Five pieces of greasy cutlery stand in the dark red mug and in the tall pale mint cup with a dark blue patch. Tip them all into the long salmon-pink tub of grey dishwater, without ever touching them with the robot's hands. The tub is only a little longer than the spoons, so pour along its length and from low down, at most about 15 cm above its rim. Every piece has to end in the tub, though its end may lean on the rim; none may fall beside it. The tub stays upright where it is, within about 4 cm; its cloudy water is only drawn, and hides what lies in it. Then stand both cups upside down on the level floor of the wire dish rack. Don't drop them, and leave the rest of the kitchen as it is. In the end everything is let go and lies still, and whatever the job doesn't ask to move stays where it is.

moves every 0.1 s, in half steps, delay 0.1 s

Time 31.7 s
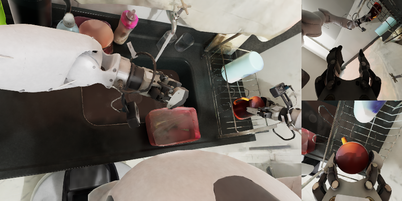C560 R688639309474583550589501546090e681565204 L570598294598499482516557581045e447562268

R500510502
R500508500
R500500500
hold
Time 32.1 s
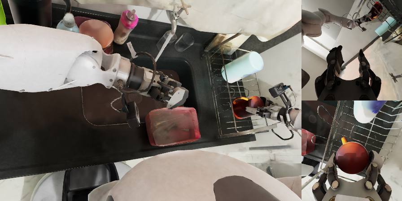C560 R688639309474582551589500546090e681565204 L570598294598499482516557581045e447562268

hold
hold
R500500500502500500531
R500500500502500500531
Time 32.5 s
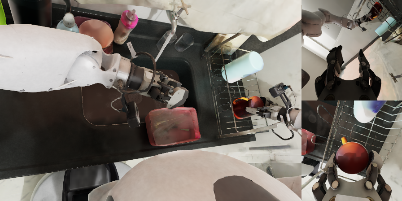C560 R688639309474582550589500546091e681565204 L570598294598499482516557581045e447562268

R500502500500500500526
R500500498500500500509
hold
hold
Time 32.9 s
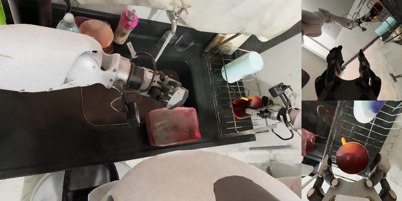C560 R688639309474582551589500546119e681565204 L570598294598499482516557581045e447562268

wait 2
R501490496
R503480492
R508456487
R511438482
R514420478
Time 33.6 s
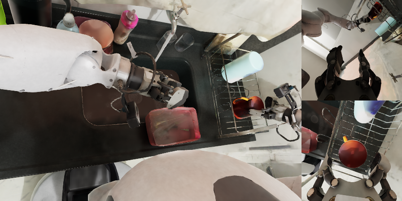C560 R689634307473582550589501546119e680564201 L570598294598499482516557581045e447562268

R514412478
R513422484
R510438488
R508460491
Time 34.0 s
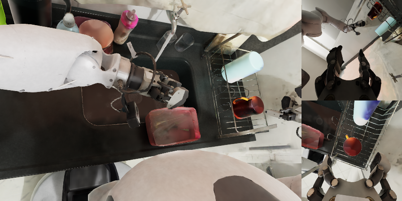C560 R691618303473582551589501546119e678561197 L570598294598499482516557581045e447562268

R505472495
R503488496
R504496499
hold
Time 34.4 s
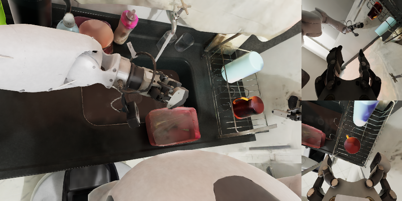C560 R691613302474582551589500546119e677560196 L570598294598499482516557581045e447562268

hold
hold
hold
hold
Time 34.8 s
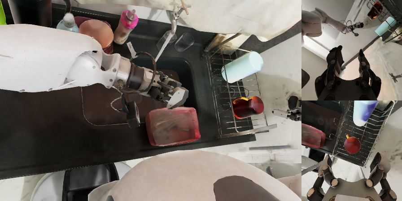C560 R692613302474582551589500546119e677559196 L570598294598499482516557581045e447562268

hold
hold
hold
hold
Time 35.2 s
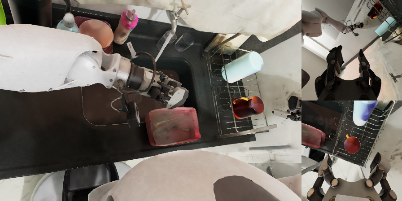C560 R692613302474582551589500546119e677559196 L570598294598499482516557581045e447562268

hold
hold
hold
hold
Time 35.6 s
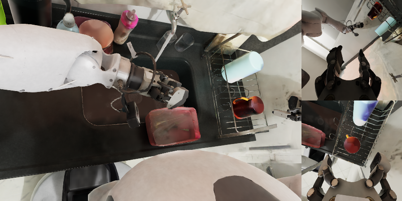C560 R692613302474582551589500546119e677559196 L570598294598499482516557581045e447562268

done
